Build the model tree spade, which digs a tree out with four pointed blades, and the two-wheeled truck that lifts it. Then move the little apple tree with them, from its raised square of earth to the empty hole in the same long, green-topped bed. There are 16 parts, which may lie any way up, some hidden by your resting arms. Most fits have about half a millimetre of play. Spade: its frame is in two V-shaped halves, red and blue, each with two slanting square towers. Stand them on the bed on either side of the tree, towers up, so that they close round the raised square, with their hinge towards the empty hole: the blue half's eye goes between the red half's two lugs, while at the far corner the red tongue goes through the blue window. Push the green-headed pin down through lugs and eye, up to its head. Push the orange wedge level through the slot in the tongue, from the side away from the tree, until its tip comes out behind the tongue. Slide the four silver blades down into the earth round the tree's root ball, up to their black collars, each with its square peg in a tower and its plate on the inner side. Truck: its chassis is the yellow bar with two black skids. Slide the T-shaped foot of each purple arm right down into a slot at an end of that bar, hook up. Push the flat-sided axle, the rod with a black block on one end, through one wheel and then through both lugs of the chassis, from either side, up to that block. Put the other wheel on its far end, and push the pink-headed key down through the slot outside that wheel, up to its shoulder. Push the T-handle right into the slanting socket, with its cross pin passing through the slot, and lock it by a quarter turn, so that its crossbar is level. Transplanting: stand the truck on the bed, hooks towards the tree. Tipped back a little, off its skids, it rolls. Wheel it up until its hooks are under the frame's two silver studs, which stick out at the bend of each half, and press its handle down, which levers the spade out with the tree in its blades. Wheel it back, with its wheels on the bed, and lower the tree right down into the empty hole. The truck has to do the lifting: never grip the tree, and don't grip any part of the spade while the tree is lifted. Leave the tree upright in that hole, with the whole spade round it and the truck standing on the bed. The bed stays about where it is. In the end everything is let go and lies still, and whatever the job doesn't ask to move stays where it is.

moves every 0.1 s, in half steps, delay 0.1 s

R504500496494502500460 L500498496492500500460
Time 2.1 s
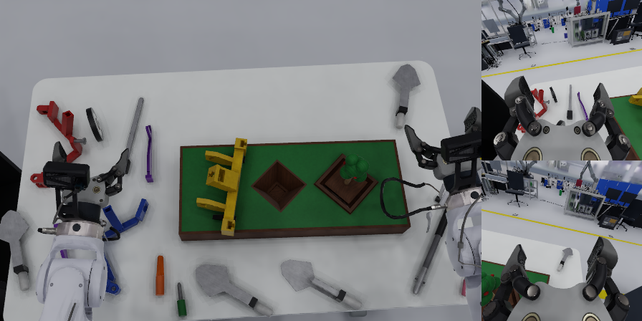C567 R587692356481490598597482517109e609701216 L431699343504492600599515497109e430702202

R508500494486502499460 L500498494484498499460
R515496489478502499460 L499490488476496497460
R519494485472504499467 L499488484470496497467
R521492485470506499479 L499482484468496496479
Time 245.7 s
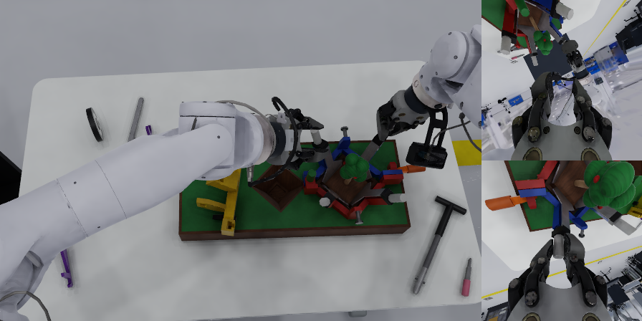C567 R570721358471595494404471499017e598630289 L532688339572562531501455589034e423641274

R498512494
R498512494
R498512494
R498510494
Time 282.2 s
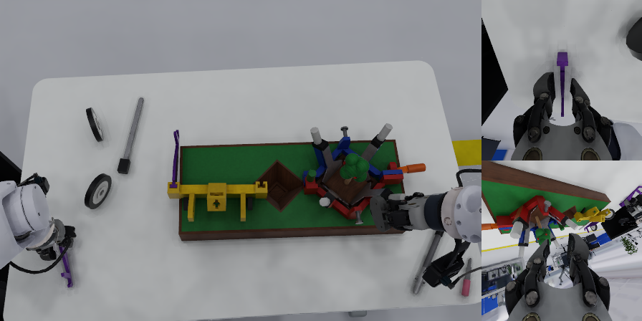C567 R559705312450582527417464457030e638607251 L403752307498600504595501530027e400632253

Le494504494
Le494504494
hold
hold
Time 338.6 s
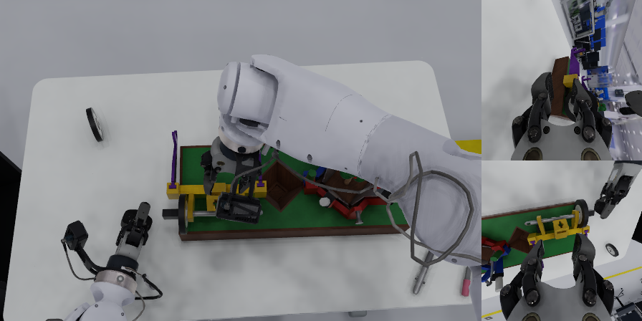C567 R491706322476594474403478511050e560620287 L447736324516524596543411515034e402681205

R522464495473514523500e542492508 L474500539490500534500
R520464495475512523500e538494506 L472500539490500534500
R528466499475512521500 L470502539488500533500
R526462499473514523500 L470502541488500533500e507506528
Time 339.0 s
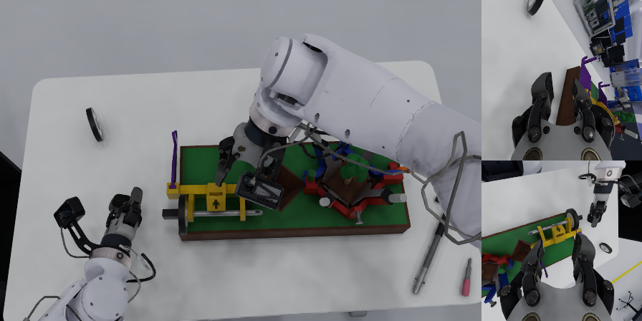C567 R495698321458581460410465525050e569620289 L441737332508535593564426522034e402681211

R522464499473514523500 L470502541490500534500e509510530
R520462497475512525500 L470502541490498532500
R522464497475512525500 L470504541490498532500
R522464497473512523500 L472502541490498534500
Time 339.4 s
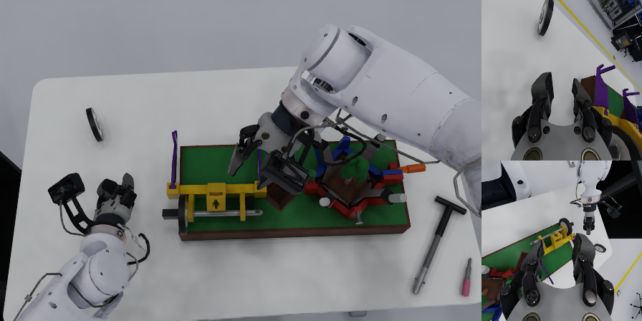C567 R499690320441564450419457540050e578623290 L434738340497543590580447528034e403682218

R522464497473512523500 L472504539488498533500
R522464497473514523500 L472504541488500531500
R522464497473514523500 L472504541488500533500
R518470497477510521500 L470504541488500533500
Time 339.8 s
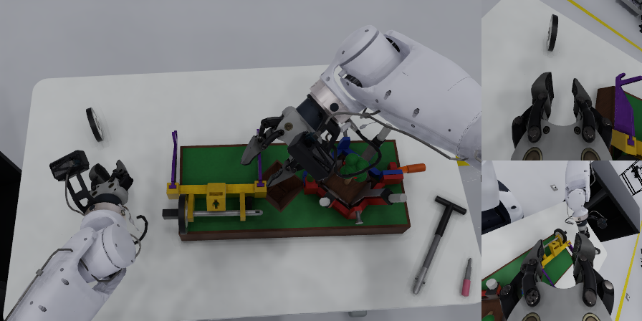C567 R504682319427542446431454556050e587626290 L428739348484548586590471533034e405682227

R514476497483508515500 L474504539488500531500
R508488496490504508500 L481502523493498520500
R504496498 L487504519497500514500
L485510519495500514500
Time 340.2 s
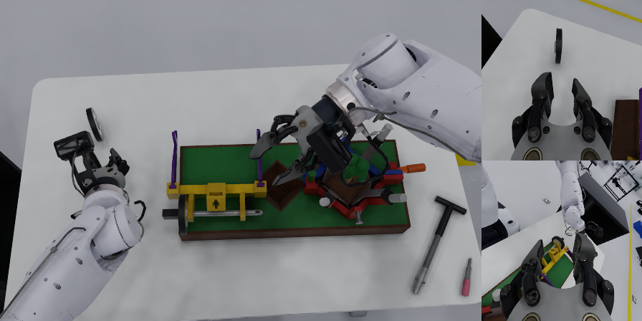C567 R506677319422530445438454563050e591628290 L423739354475549583593490534034e407680236

L485508521493498514500
L489504518496500510500
L493506514e512508509
L493508512498500502500e512512505
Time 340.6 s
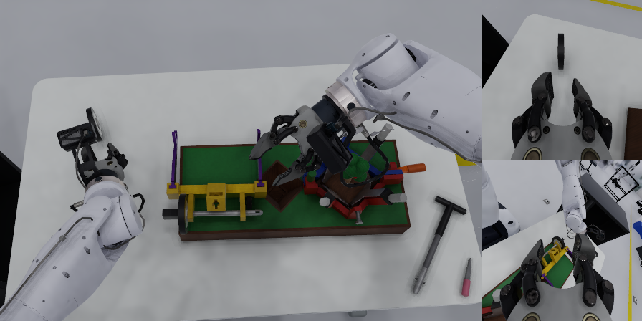C567 R506677319422530445438454564050e592628290 L421740358471550582594499534034e409680240

L494510510
L494508510500498502500
L493508512
L498504508
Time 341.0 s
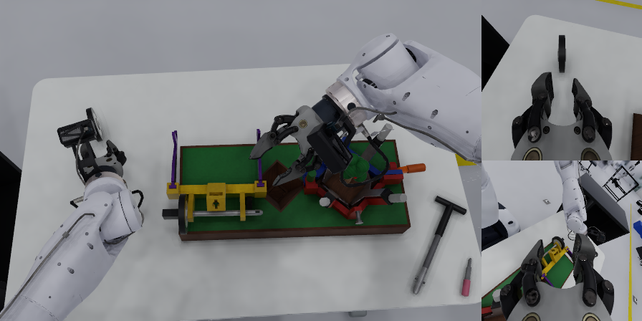C567 R506677319422530445438454564050e592628290 L420741361470550581594500535034e412682242

L496502502
hold
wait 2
L498504504
L496508508
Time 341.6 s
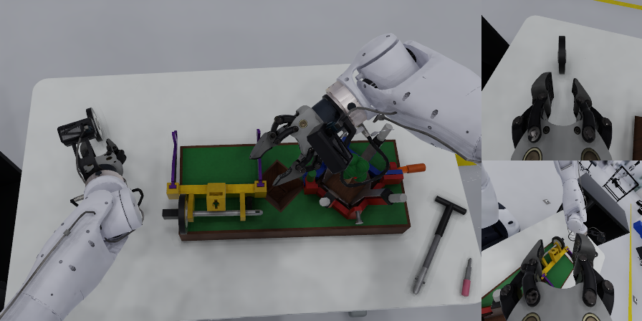C567 R506677319422530445438454564050e592628290 L419742361469550581594500535034e412682242

L498506510
L498506510
L497506512
L496506510
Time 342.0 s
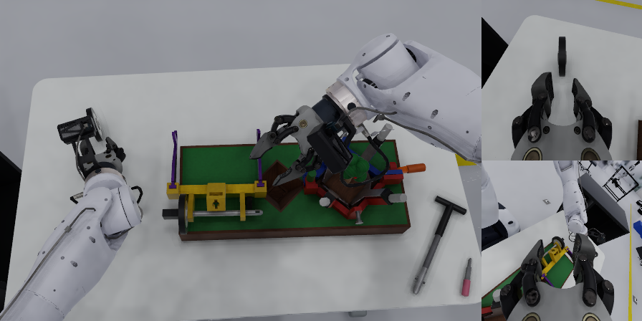C567 R506677319422530445438454564050e592628290 L418743363469550581594500535034e414682244

L496506510
L496506510
L498506508
L498506510
